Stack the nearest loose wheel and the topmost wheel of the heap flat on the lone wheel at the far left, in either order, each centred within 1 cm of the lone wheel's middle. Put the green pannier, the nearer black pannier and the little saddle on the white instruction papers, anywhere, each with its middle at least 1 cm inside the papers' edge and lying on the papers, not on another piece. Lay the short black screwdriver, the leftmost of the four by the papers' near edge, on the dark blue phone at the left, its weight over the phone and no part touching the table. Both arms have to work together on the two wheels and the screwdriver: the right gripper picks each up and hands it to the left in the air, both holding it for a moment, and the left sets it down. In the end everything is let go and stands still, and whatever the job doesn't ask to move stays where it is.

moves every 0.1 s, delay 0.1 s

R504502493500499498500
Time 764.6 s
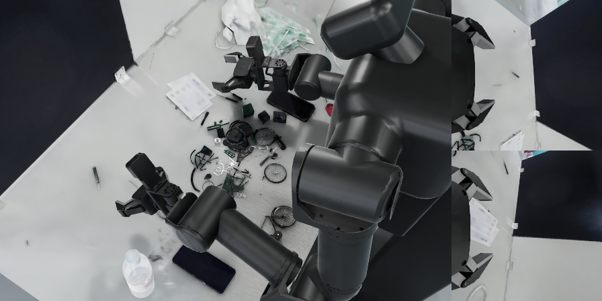C557 R489735477408523531532499595107e618704425 L438737377433555550561502580107e545707307

R508504486500497495500
R514508477500495492495e524490516
R518509471500494491495e529487520
R517509470500493491500
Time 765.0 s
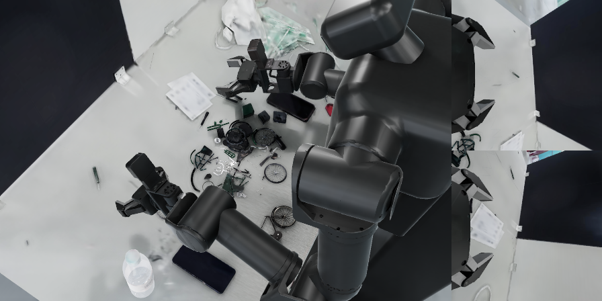C557 R493737471409530527528497596104e623702427 L438737377433555550561502580107e545707307

R517509470499494491500
R519509470499494491500
R520509468499493490500e519489510
R512506481500496494500e512492511
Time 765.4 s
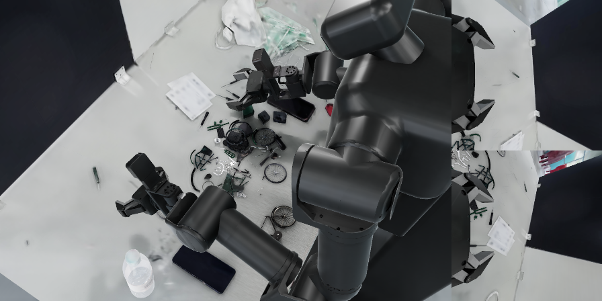C557 R500741459412543519519495598102e631698430 L438737377433555550561502580107e545707307

R511505480500496495495
R516508472499494492495
R520509468499493490500
R512505481500496494500
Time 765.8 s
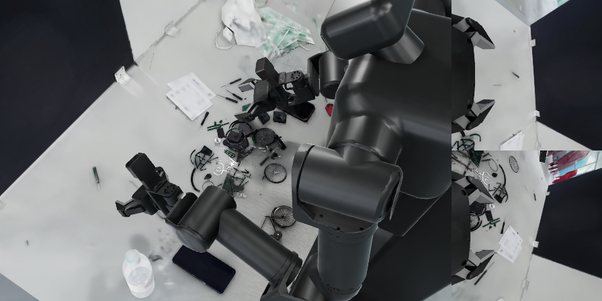C557 R506744449416552512511494599098e635695432 L438737377433555550561502580107e545707307

R511505481500496494500
R516508474500495491500
R519509468499494491500
R512505480499496495500
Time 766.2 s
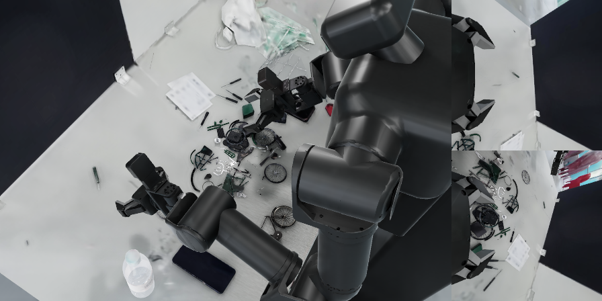C557 R512747440421561507504494600097e638693433 L438737377433555550561502580107e545707307

R512505481500496494494
R516507475500494491494
R518508468499493491500
R510504481500496495500
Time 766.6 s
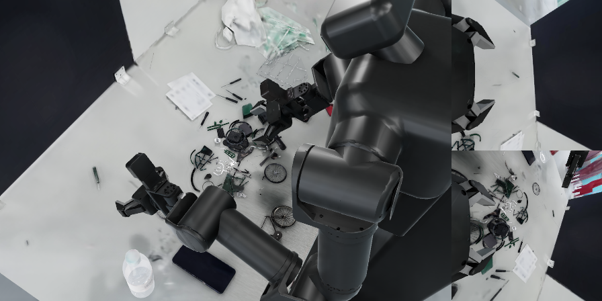C557 R518750430429570501496495600092e639692434 L438737377433555550561502580107e545707307

R511504481500496494500
R516507476500495492500
R517507470499494491500
R510504481500496495500
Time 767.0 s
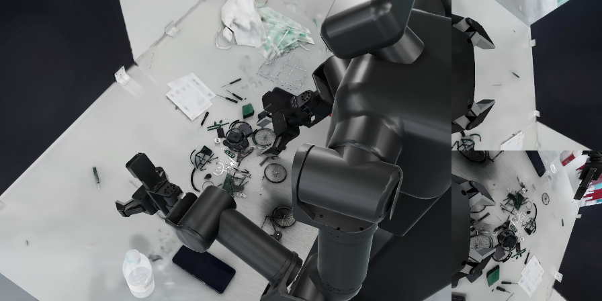C557 R525753420437577496489496599092e638693434 L438737377433555550561502580107e545707307

R507502484500497496500
R510504482500496494500
R509503481499496495500
R506502486499497497500
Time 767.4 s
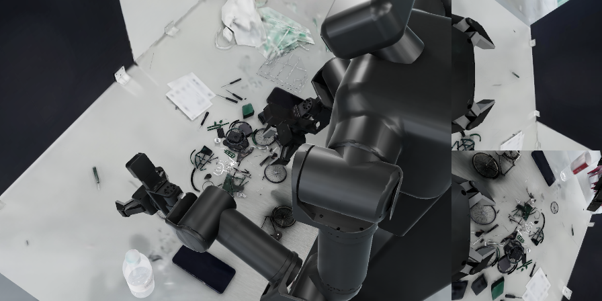C557 R529755413444583492483498599092e637694434 L438737377433555550561502580107e545707307

R506503489500498497500
R504502492500498498500
R503501493500498498500
R503501494
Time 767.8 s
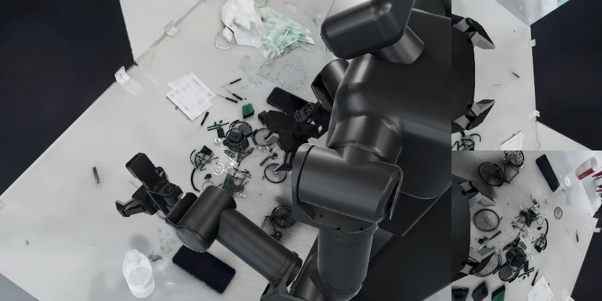C557 R532757409448585490480499598092e636695433 L438737377433555550561502580107e545707307

R503500493500499498500
R503501493
R502500494500499499500
R502501496
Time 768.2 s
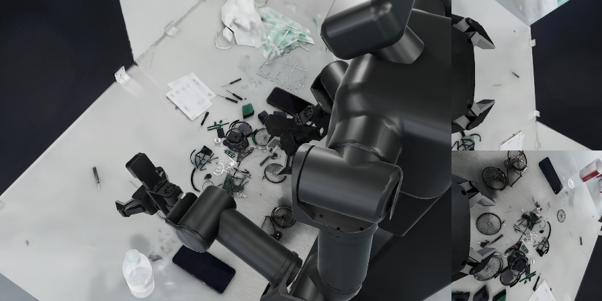C557 R533757406450586489479500598092e635695432 L438737377433555550561502580107e545707307

R501500498
hold
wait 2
R500504499500500499494
R500508499500500499494
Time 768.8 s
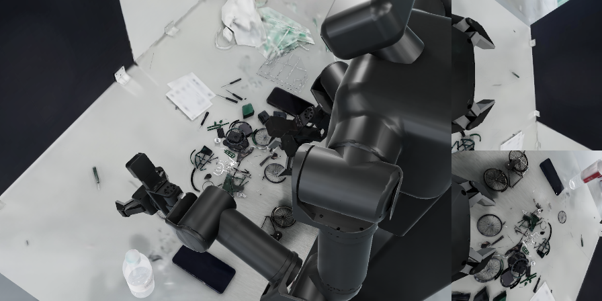C557 R534758405451586489478500598091e635696432 L438737377433555550561502580107e545707307

R500516499500500500489
R500522499500500500491
R504523499500499499494
R503518499
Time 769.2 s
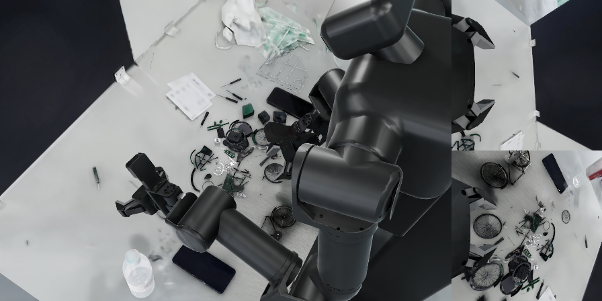C557 R533764405451586489478500598079e634696432 L438737377433555550561502580107e545707307

R501513500
R500510500
R500507501
R500505501
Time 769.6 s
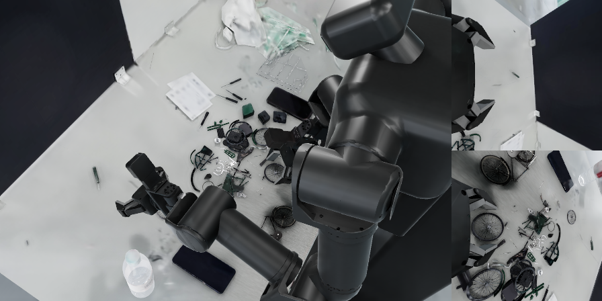C557 R534769404451587489478500597078e634696432 L438737377433555550561502580107e545707307

R500502501500500500494
R500501500500500500494
R499500500500500500489
R500500500500500500489
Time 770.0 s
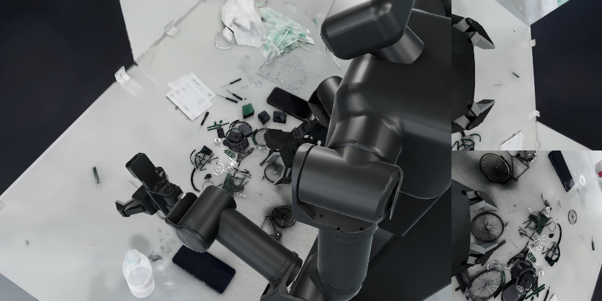C557 R534770404451587489478500598072e634696432 L438737377433555550561502580107e545707307

R500501501500500500489
R500501501500500500489
R500501500500500500494
R500501500500500500494
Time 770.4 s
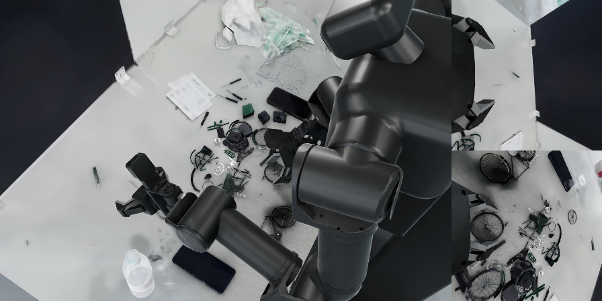C557 R534770404451587489478500598066e634696432 L438737377433555550561502580107e545707307

R500495500500500500494
R500490500500500500504
R500480500
R500474501
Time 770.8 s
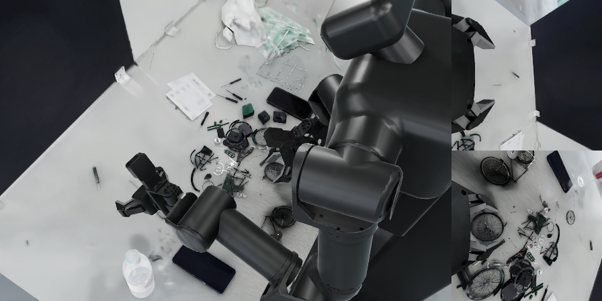C557 R534767404451587489478500597067e634696432 L438737377433555550561502580107e545707307

R499477501
R499483500
R500492500
R500497500
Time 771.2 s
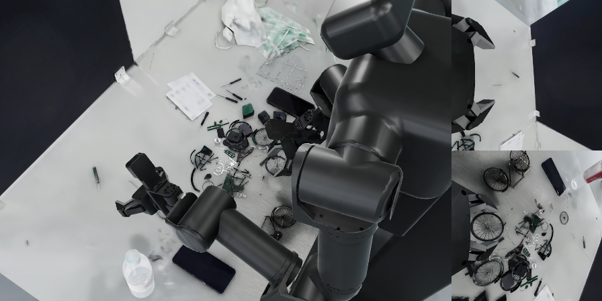C557 R534759405451587489478500597067e635696432 L438737377433555550561502580107e545707307

hold
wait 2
R498497499498500501500 L503499501502500498500
R495494499496499503500 L506498502503500495500
R490489500493497507500 L512495503507500491500
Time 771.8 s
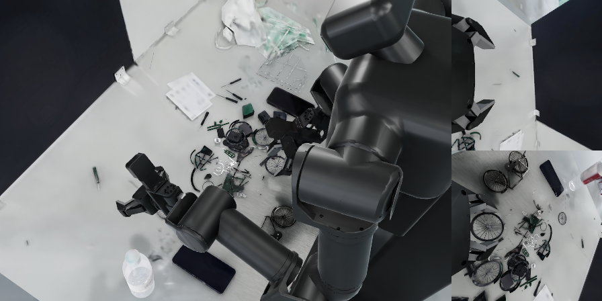C557 R533758404450586487477502597067e635695433 L439738377435556551561499579107e545707307

R488486500491497509500 L516491505510499488500e497499497
R487485502490497509500 L517490505511499486495e496500497
R486484501489496509500 L517490503510500486495
R486485503489496510500 L517488504511499486494
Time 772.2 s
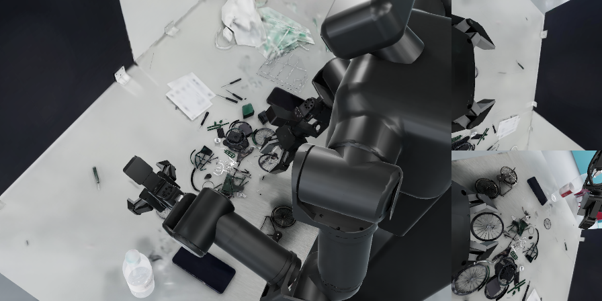C557 R527751403441575472471513595067e638692438 L446735380446560559558476578104e545707308

R486485502489496510500 L518488505512499485500
R487486502489496510500 L518489505512499485500e499501512
R486484502489497510500 L517489505511498486500e498501511
R486486502489497509500 L516492502510498485500
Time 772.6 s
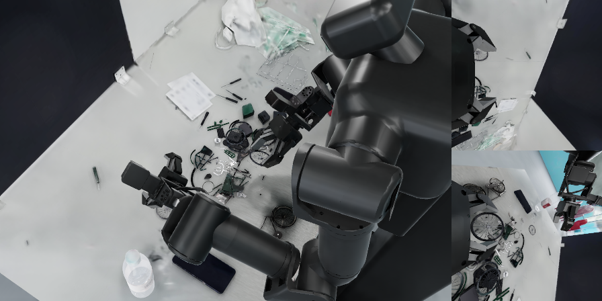C557 R521743402432558455462524589067e639690442 L456731383460560569550451572100e546708314

R485485501488496510500 L517491504512499485500
R484484503489496511500 L516492502511499485495
R484484503489497510500 L518494502510499484495
R484484502488497510500 L518493503511499485495
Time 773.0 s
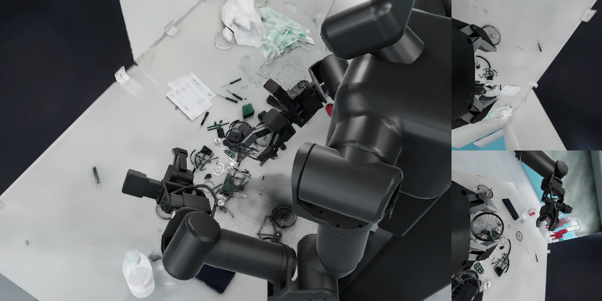C557 R515736402428539442452533581067e637691443 L464727385472555578536430562097e546708316

R483483501488497511500 L518494504511499485500e505499492
R483484501489497511500 L519495505511499484500e507499488
R483483501489496510500 L521496505510500483500
R483483500488496510500 L522496505510500484500
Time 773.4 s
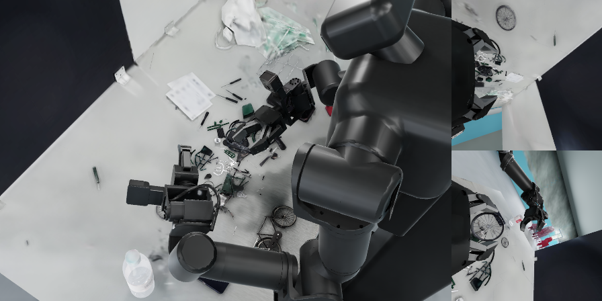C557 R509729402427516433442538572067e632695441 L472722388483546587517414549094e547708313

R482483501488496511500 L522495505511499484500e512496477
R483484500488496510500 L522495506511499484495e512494472
R483483500488497510500 L525497505510501484495
R483482499488497511500 L524494506511501484495
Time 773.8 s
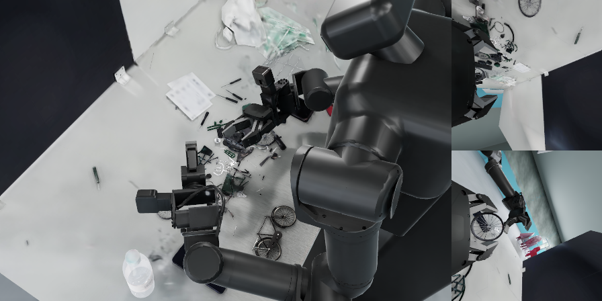C557 R503721402431492428432541561067e623700438 L480719390491534594496406533091e552706305

R483483499488496511500 L522495506510500484500e511494481
R484483500489496510500 L522494507510500484500e510492477
R484484500490497509500 L524495506510501485500
R488488499492498507500 L519496511509501488500
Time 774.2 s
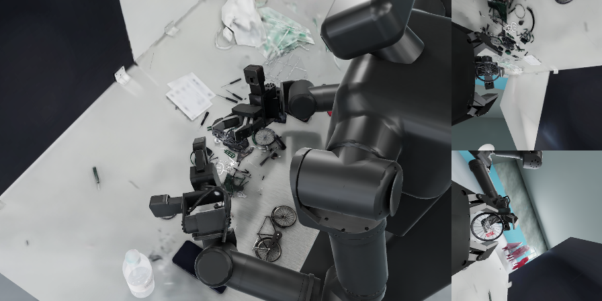C557 R497714401438470427422539550067e613704434 L489715393497519598474405518088e556704299

R491492499495498505500e484502508 L513498514506500490500e502496490
R495496500498499502500e491499513 L507498510504500494500e496495483
L506502509501501499495
L503502511500500500495
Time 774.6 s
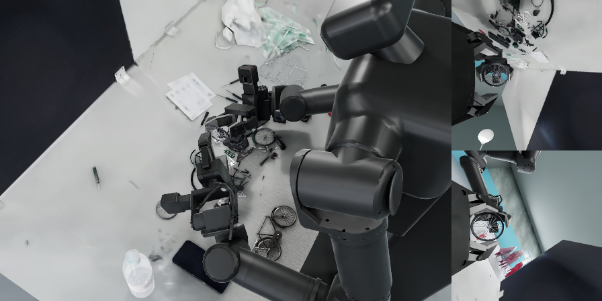C557 R494711401442462428419538546067e607705435 L493714397499511599464407510087e557703296

L501500511e491498491
L500500509e487497485
Re498498510 L503501508
Re498498512 L502500506
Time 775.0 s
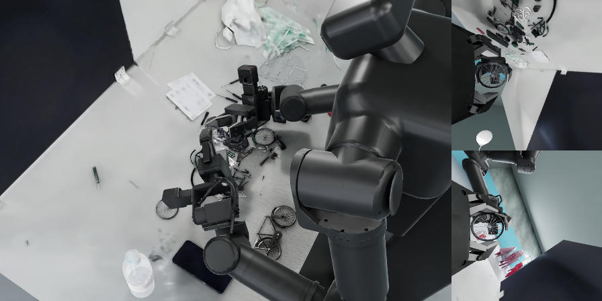C557 R494710401442462429419538546067e607705436 L493715401499512599463408510083e554703293

R501502499 L500499505e491498493
L499500507e489498492
L501501507
L501499505500501500494
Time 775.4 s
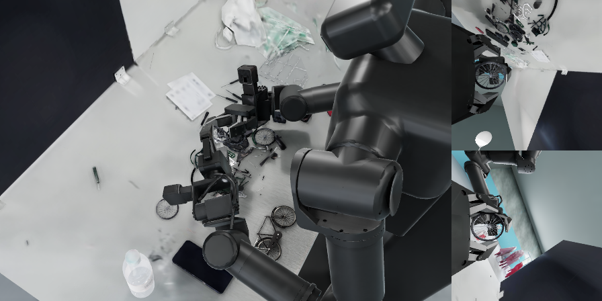C557 R494711401442462428419537545067e607705438 L493715403499511599463407510083e552702292

L500500501500500499494
L500500500500500499489
L500501500500500500489
L500501500500500500489
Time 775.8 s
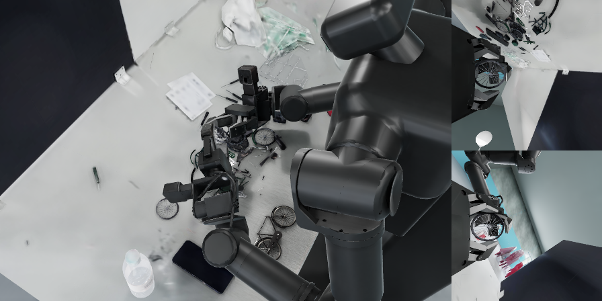C557 R494711401442462428419538546067e607704438 L493714404499511599463408510073e551702292

L500501500500500500489
L500500500500500500489
L500500500500500500489
L500500500500500500494
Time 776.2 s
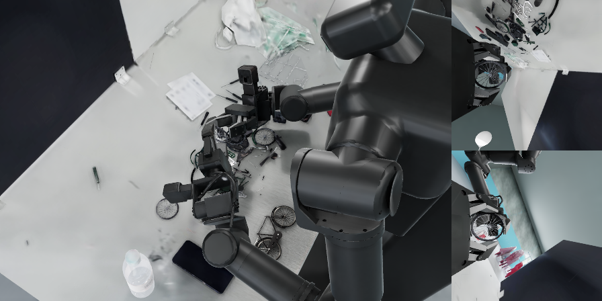C557 R494711401442462428419538546067e607704439 L493715404499511599463408510066e551702292

L500500500500500500494
L500500500500500500494
L500500500500500500504
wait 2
R500499500500500500519
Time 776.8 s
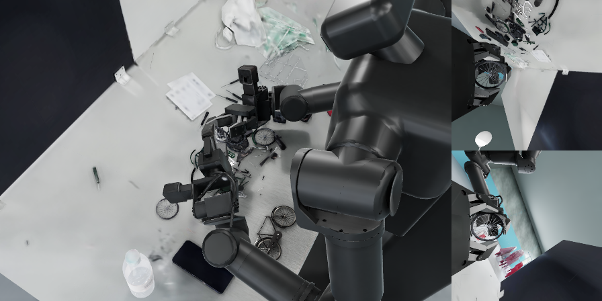C557 R494711401442462428419538546067e607704439 L493715404499511599463408510066e551702292

R500499500500500500519
R500500500500500500514
hold
hold
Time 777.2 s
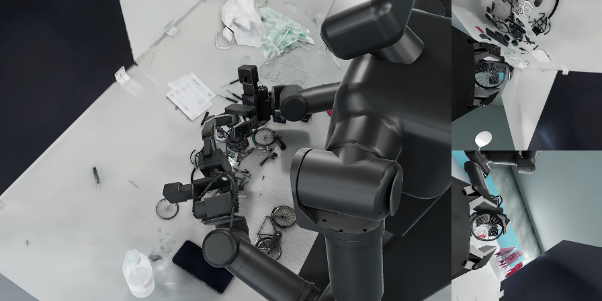C557 R494711401442462428419538546084e607704439 L493715404499511599463408510066e551702292

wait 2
R503503504 L500500495
R507505508 L500500491499500501500
R510511515504501497500 L496503486496501504500
R511515518508501495500 L492506483493502506500e489493483
